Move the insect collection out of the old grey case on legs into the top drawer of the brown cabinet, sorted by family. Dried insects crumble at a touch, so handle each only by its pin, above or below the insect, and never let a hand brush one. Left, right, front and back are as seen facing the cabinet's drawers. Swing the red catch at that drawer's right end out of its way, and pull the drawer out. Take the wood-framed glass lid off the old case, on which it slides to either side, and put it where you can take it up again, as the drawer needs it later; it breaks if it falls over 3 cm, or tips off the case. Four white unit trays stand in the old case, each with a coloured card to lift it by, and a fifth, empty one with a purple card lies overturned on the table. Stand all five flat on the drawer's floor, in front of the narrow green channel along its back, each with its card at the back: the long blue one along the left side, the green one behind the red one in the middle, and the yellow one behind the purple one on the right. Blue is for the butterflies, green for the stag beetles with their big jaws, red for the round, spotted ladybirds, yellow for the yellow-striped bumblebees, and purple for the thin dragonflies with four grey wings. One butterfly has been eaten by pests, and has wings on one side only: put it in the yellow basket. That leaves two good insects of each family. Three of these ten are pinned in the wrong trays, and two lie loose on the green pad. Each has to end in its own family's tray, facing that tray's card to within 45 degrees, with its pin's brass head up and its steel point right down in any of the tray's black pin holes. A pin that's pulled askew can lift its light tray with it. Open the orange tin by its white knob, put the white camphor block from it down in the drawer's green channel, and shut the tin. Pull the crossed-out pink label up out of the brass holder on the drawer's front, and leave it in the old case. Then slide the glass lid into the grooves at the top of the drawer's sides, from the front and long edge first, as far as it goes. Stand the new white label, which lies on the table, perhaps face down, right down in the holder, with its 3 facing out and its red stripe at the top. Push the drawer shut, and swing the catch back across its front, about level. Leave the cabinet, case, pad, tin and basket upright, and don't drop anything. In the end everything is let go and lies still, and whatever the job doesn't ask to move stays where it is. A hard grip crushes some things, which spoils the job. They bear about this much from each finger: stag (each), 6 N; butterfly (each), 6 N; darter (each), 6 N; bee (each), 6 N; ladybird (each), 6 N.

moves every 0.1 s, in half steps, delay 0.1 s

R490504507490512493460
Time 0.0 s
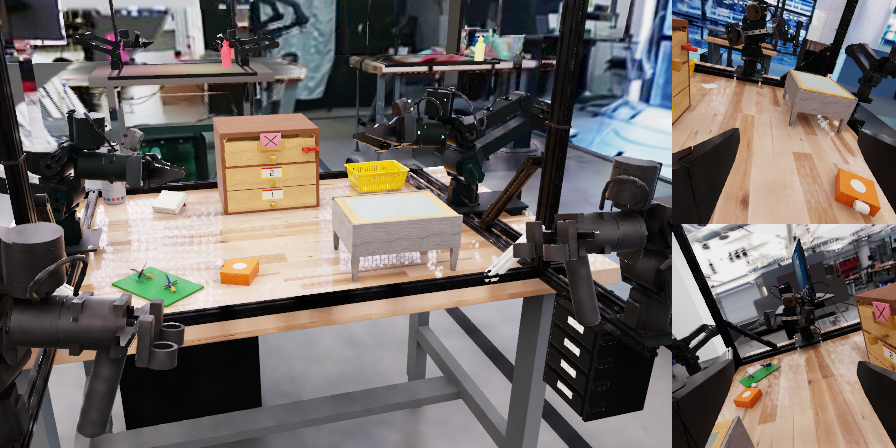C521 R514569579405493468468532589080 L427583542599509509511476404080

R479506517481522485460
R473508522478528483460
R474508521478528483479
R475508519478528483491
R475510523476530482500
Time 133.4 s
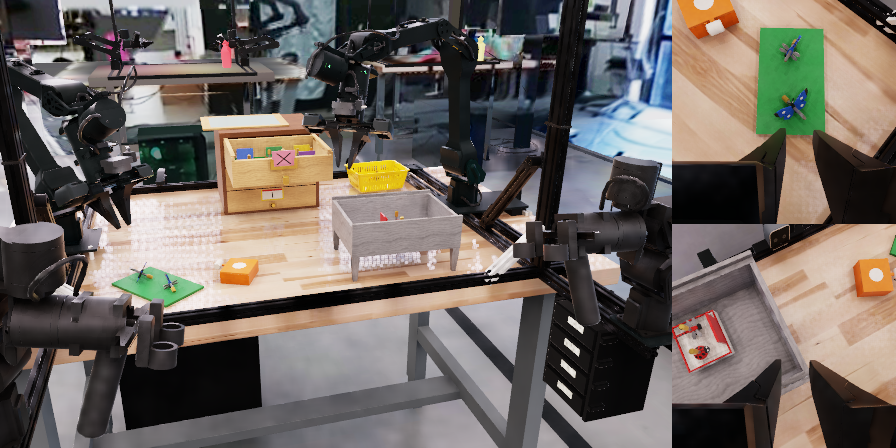C521 R504578534489588455402498518016 L405600506538588472445497417018

R543528463500470497500
R538526466501474498500
R537526468501476498500
R539526469501476498500
R540528470500476497500
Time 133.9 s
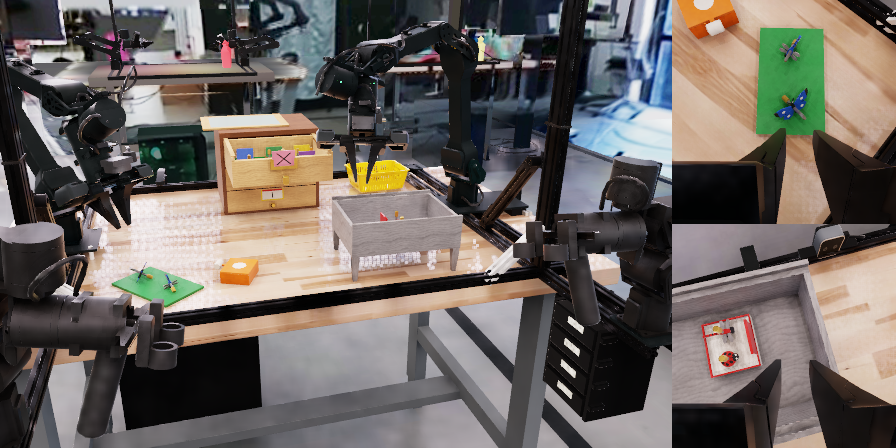C521 R514584525500589454400499497016 L405600506538588472445497417018

R522516484498486499500
R517514488500488500500
R519514485500486500500
R521514486500486500500
R516512489501490498500
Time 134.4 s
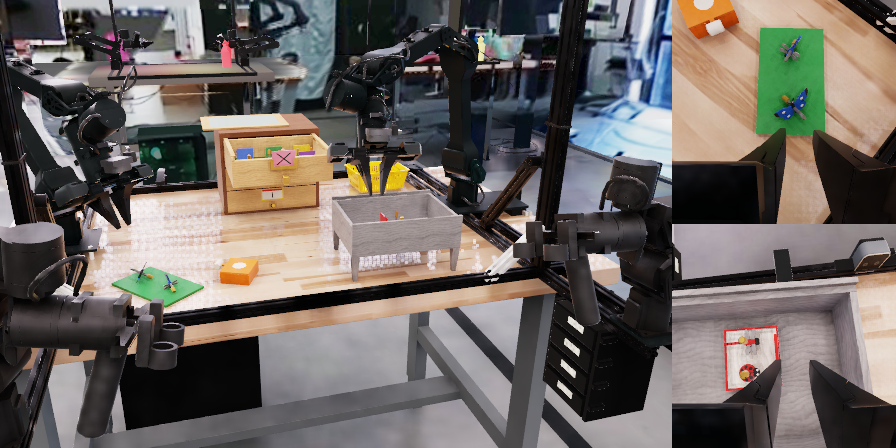C521 R521588520508588454401500483016 L405600506538588472445497417018

R513510490501492498500
R510508493501494498500
R509506494500494500500
R509508494
R509508494500494500500
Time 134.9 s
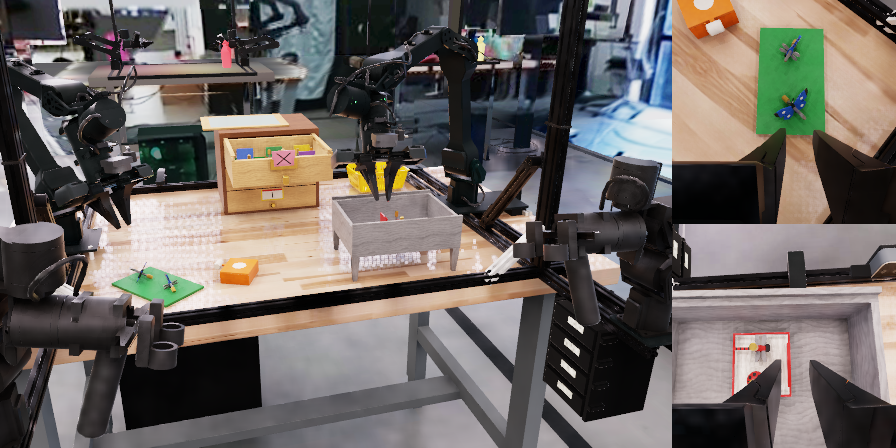C521 R524590519511588455403500477016 L405600506538588472445497417018

R508506493
R505504496501496498500
R502502497
hold
hold
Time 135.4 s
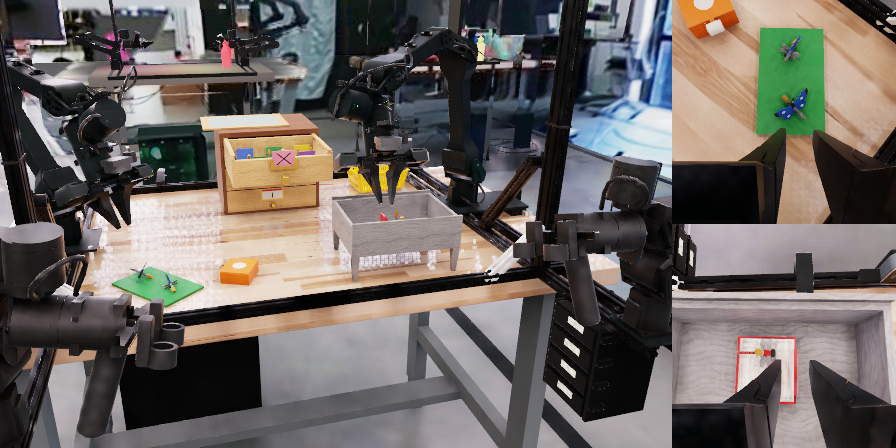C521 R525591518512589455403501474016 L405600506538588472445497417018

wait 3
R498514499
R496526499
R497522500
R500518500
R502518501
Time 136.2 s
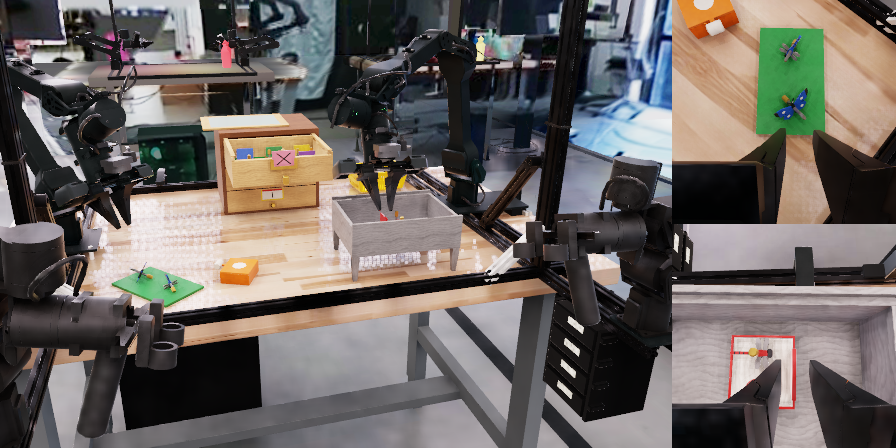C521 R524595517513589455403501474016 L405600506538588472445497417018

R500520500
R500512500
R500508500
R500508500
R502512501
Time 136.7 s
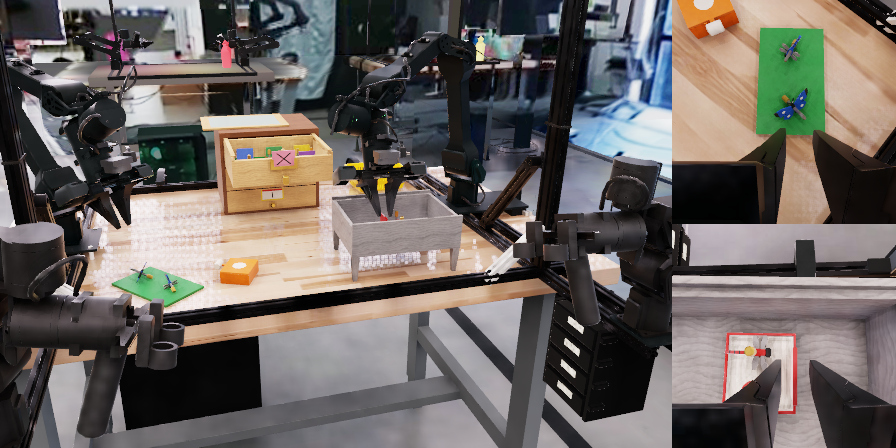C521 R524598517512589455403501474016 L405600506538588472445497417018

R502512501
R500512500
R500508500
R500506500500500500484
R502502501500500500484
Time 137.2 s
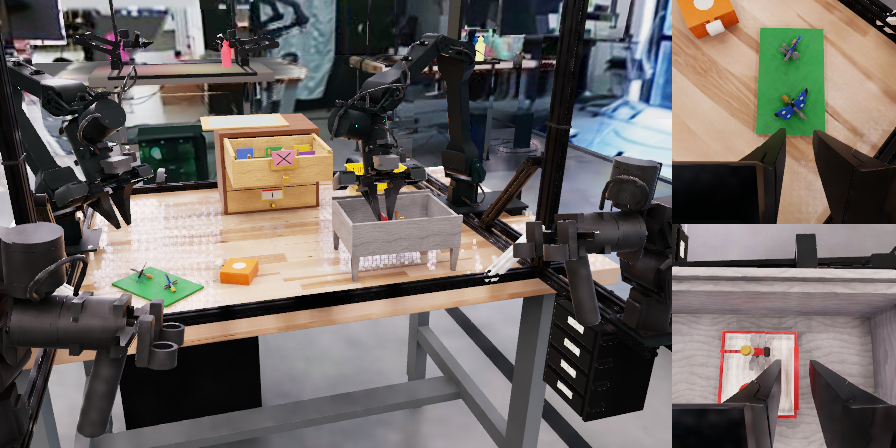C521 R524600517512589455403501474012 L405600506538588472445497417018

R502502501500500500493
hold
hold
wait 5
R500478500
R500456500
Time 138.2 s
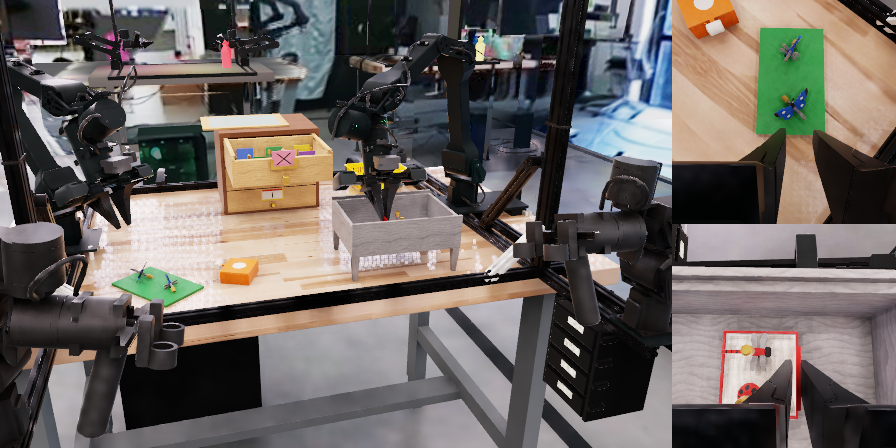C521 R524600517512588455403500474003 L405600506538588472445497417018

R498432499
R498422503
R479432517497514500499
R464448531497528500499
R451462538500536500499
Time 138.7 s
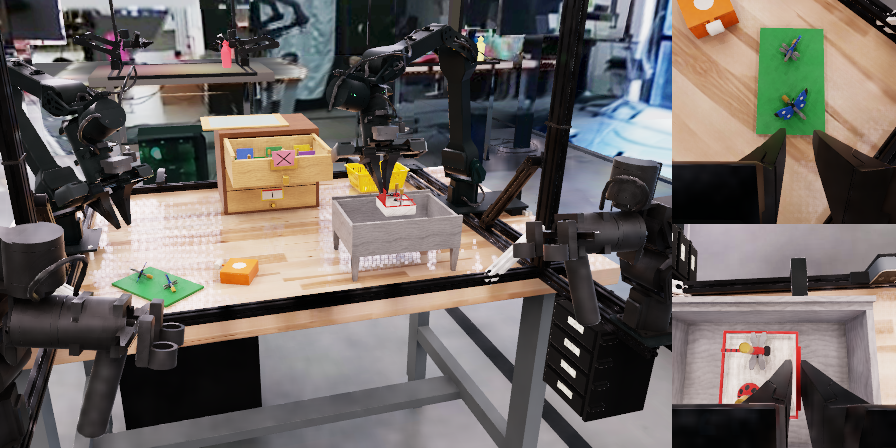C521 R522585520511588455402501479003 L405600506538588472445497417018

R447464543500538500499
R445466546500540500499
R445466546499540502499
R446466544499540502499
R448466546499540502499
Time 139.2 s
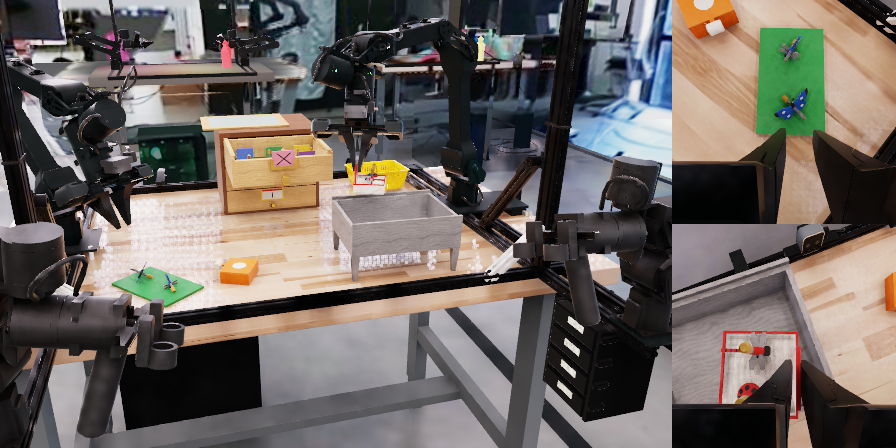C521 R509578531495589454401501513003 L405600506538588472445497417018

R448466546499540502499
R446466547499540502499
R448466548497540500499
R448466548497540500499
R448468548497538500499
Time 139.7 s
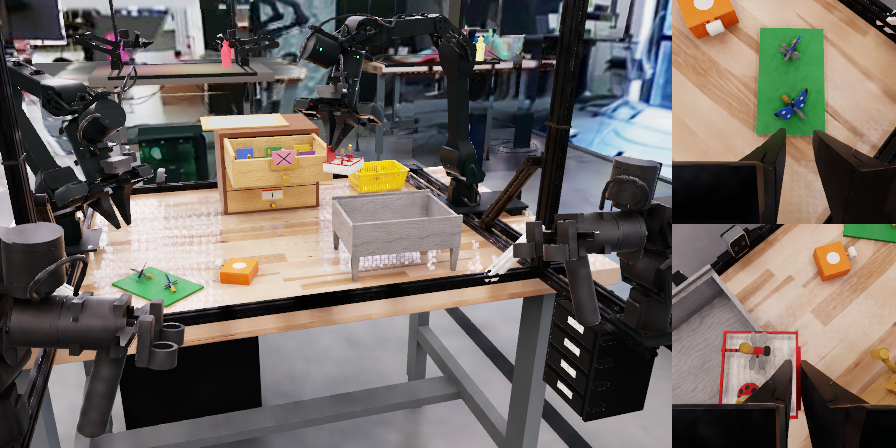C521 R495570544480589458411501546003 L405600506538588472445497417018

R449468547499538502499
R448468548499540502499
R448468551499540502499
R451474551497540500499
R450476552497540500499
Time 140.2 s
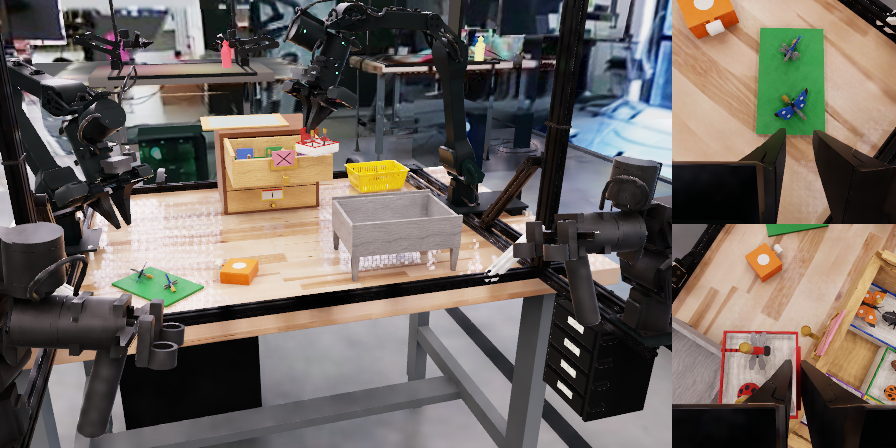C521 R483564557467588467431501573003 L405600506538588472445497417018

R447484553499540502499
R448490556499540502499
R468494536500524503499
R468498536502522501499
R461502541500526500499
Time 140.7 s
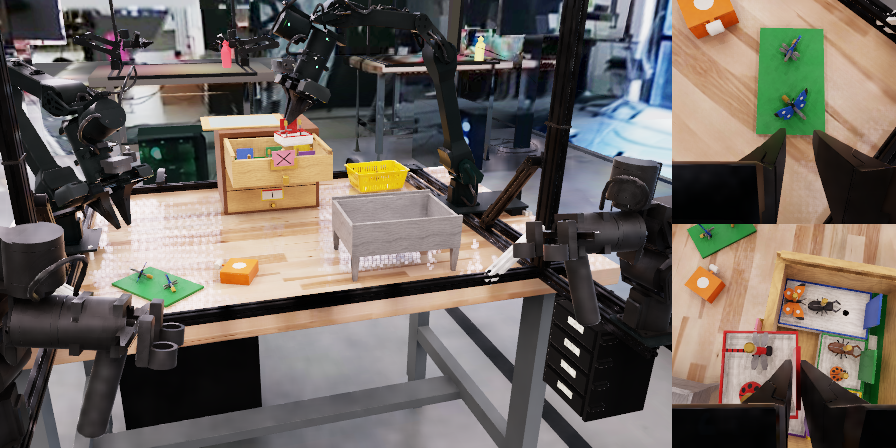C521 R472562569458588478456501590003 L405600506538588472445497417018

R467502537499524502499
R479516524499516502499
R485526513502510501499
R486528512500508500499
R494520505
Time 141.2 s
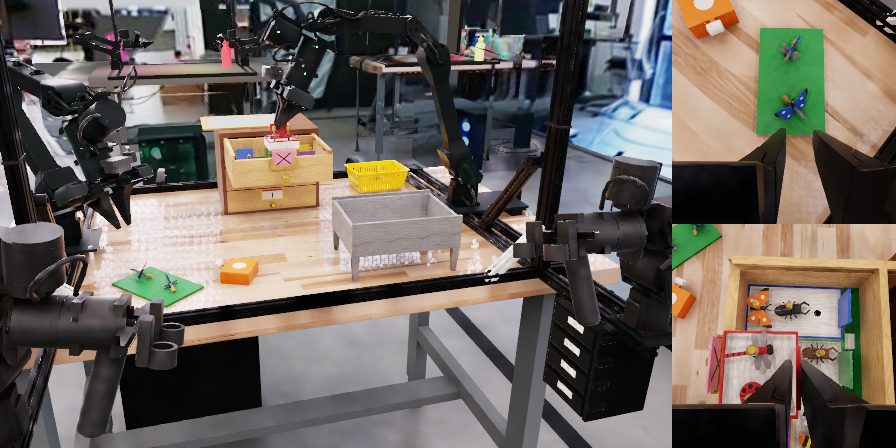C521 R466567577456589486471500596003 L405600506538588472445497417018

R496518499
R500516497
R498510499
R500508497
R500508500
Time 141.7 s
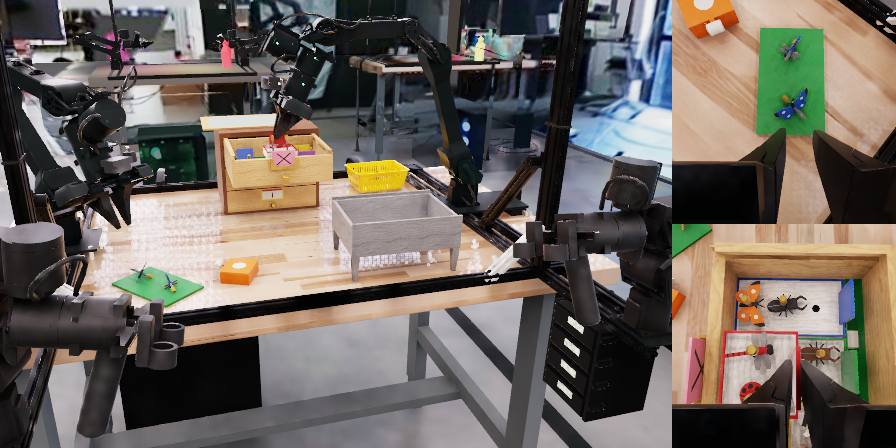C521 R466572577456589486471501596003 L405600506538588472445497417018

R500506500
R498506499
R498506499
hold
hold
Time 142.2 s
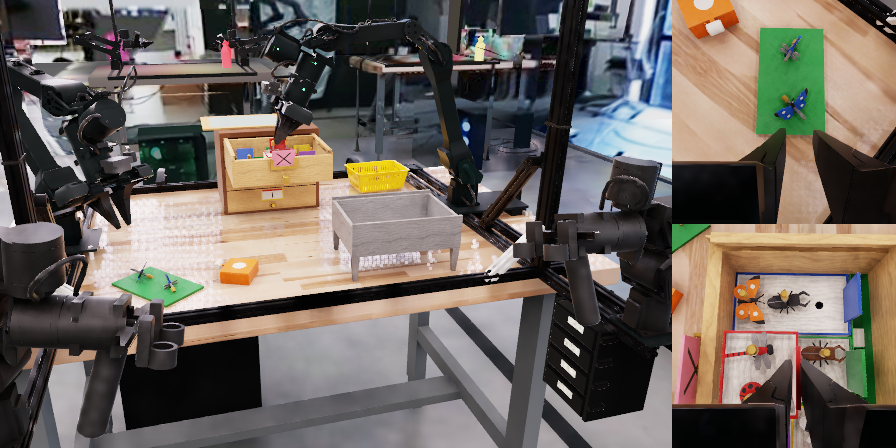C521 R466575576456589486471501596003 L405600506538588472445497417018

R500494500
R500494500
hold
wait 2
R499508494
R500518490
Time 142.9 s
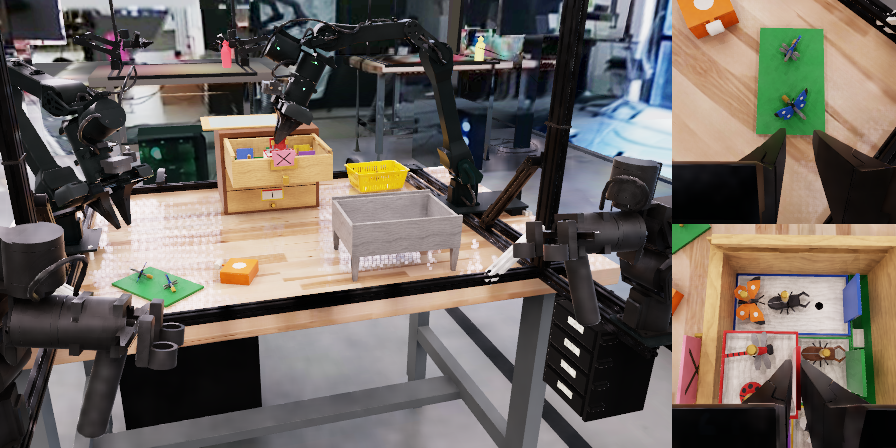C521 R466574576455588486471501596003 L405600506538588472445497417018

R499524492
R498522499
R500520500
R500510500
R500508500
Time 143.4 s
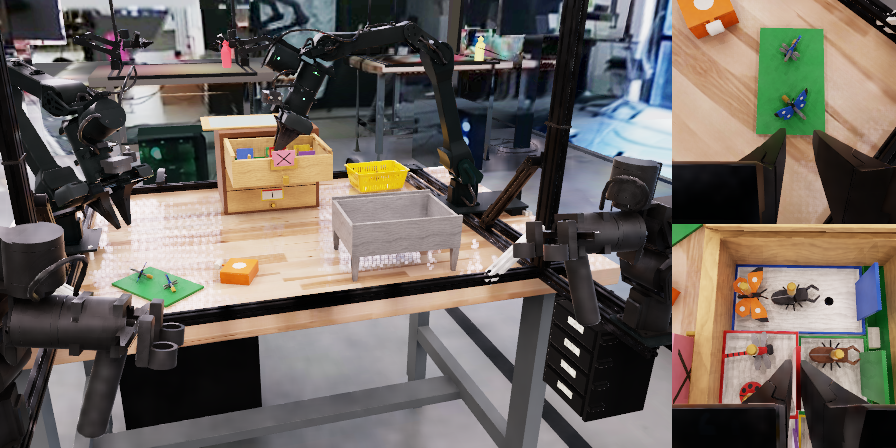C521 R466579575455588486471501596003 L405600506538588472445497417018

R500508500
R500512500
R500510500
R500510500
R499508502
